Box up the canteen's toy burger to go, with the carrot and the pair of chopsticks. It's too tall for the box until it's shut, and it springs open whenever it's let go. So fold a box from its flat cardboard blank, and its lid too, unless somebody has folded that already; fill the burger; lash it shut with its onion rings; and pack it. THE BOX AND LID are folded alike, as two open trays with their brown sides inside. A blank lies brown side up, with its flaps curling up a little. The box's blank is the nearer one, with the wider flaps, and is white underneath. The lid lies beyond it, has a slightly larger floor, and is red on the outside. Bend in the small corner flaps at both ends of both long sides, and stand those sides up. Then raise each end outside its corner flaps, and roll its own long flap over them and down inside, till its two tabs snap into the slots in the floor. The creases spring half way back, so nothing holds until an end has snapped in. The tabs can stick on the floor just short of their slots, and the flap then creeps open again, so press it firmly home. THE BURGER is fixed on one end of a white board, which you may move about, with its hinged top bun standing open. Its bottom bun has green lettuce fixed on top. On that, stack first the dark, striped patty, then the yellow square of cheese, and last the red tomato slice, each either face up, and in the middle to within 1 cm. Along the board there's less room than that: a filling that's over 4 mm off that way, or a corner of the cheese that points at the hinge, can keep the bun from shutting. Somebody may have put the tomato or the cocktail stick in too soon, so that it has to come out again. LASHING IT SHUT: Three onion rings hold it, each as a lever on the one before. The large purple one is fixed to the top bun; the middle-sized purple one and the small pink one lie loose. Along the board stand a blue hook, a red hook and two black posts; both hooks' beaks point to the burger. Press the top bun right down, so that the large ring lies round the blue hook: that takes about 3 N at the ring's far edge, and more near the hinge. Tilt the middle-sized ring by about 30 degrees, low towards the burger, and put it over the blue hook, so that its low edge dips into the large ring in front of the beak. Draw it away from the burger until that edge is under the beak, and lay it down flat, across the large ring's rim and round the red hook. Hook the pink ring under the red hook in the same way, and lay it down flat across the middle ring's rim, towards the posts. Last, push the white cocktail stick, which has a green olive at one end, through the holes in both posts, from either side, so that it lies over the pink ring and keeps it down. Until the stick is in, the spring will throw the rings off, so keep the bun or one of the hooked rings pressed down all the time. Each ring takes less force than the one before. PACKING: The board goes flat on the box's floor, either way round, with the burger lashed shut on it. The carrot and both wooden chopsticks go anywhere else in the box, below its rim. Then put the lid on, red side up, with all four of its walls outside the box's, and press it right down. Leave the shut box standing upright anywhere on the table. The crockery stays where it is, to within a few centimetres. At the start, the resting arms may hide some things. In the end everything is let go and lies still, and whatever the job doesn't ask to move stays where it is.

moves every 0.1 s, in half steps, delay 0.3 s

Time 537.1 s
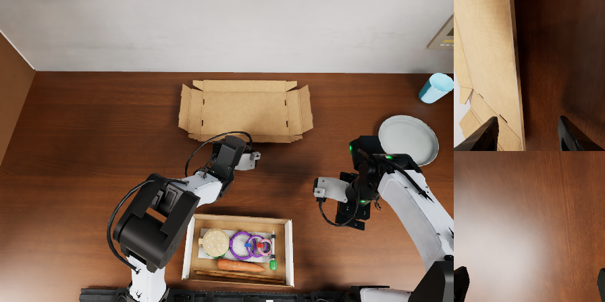C564 R579695300499600495527505596094 L500708358502563578497578437044

R528486534510498495500
R526486531508498496500
R520486529508498496500
R516484527508498496500
R515484525508498496500
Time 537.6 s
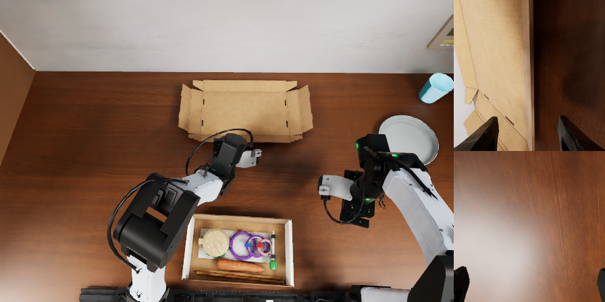C564 R582696301499600496527504596094 L501707359503562579499579438044

R515484525508498496500
R515486525508500496500
R511488519506500496500
R507494510
R504498506
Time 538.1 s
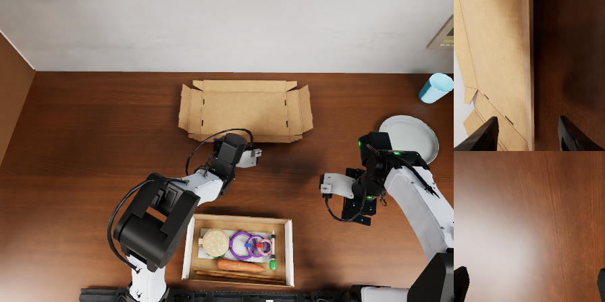C564 R583695303499600497527503596094 L501707359503562579499579438044

hold
hold
hold
hold
L503504518
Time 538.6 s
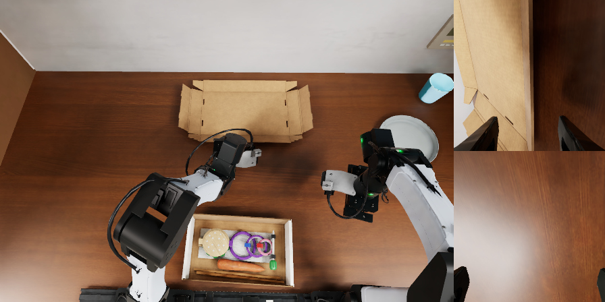C564 R584694305501600499527501596094 L501707359503562578499579438044

L506506532500498500500
L504506530
L503504526
L499504526
L500504528
L495504524
L493508512500498502494
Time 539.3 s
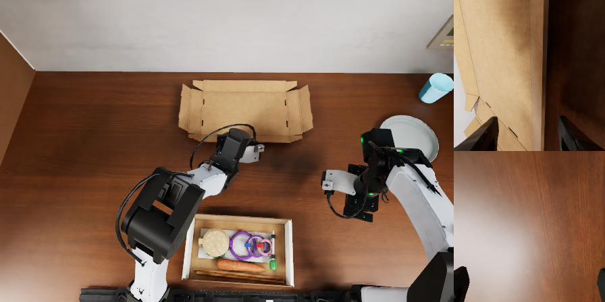C564 R584694305501600499527501596094 L503708364503562579499579438044

L492512502500498502494
L492512498
L494512494500500500488
L494514492502500500494
L493516490500500500493
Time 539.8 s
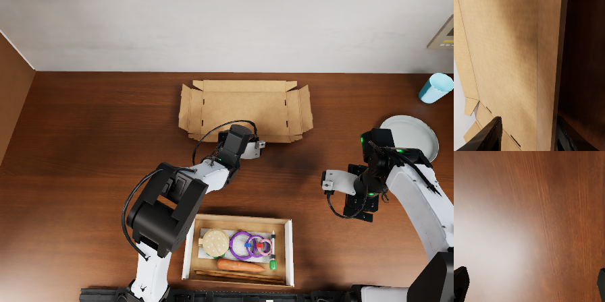C564 R584694305501600499527501596094 L504709367502562578499578438039

L491520486
L489520487
L489518487
L489518487
L489518487
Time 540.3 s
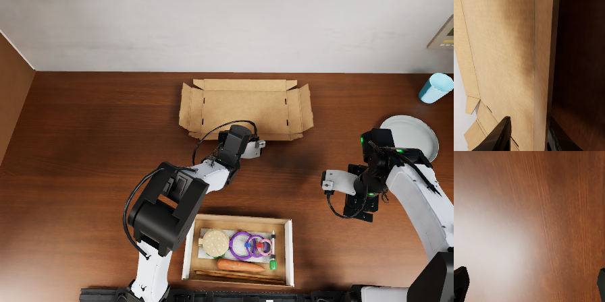C564 R584694305501600499527501596094 L504709368502561580500580439026

L491512490
L496506494
L498504498
hold
hold
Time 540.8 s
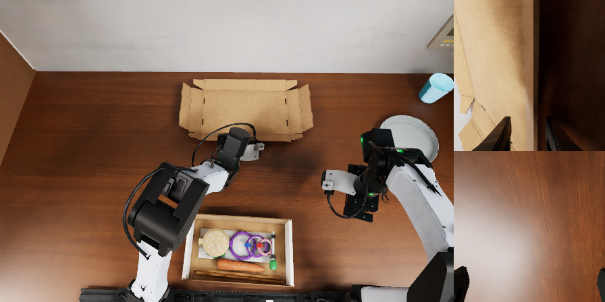C564 R584694305501600499527501596094 L503711366502562579500579438026

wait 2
L498500500500500500494
L498500500500500500494
L498500500500500500488
L500500500500500500489
L500500500500500500491
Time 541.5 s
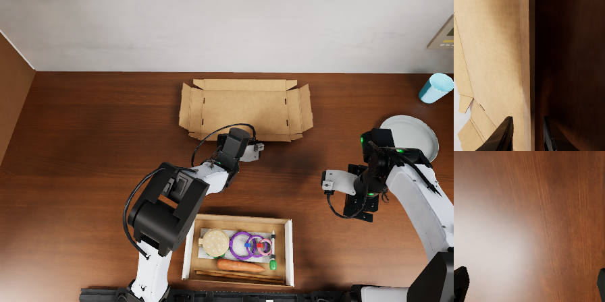C564 R584694305501600499527501596094 L503711366502562579500579438022

L500500500500500500494
L500500500500500500495
L500500500500500500495
hold
hold
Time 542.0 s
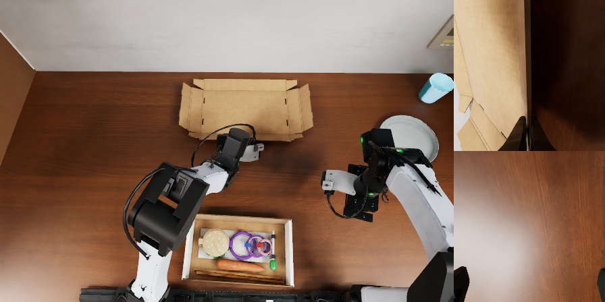C564 R584694305501600499527501596094 L503711366502562579500579438004

hold
L498502498498500502504
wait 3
L498502468482506501500
L496500438468510502500
L499498442472508502500
